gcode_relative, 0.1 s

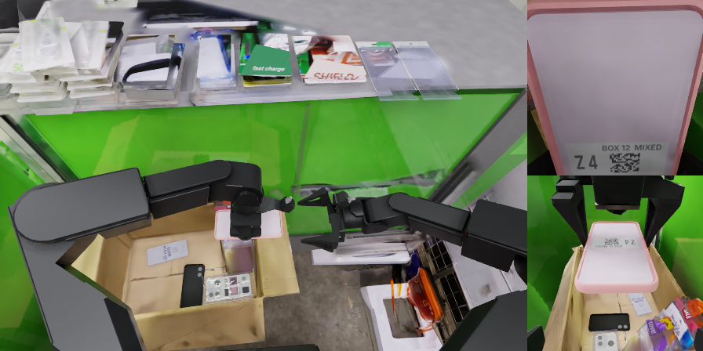R 394 -89 490, 5 98 -21, 100 -5 -2, 99. L 397 56 489, -2 5 -100, -100 4 2, 77. Camera 92 50 1140, 56 -6 -83, -6 -100 3

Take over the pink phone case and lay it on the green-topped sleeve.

T2 G91 G1 X0.6 Y-1.4 Z2.2 A-0.2 B0.1 C0.2 S70.3
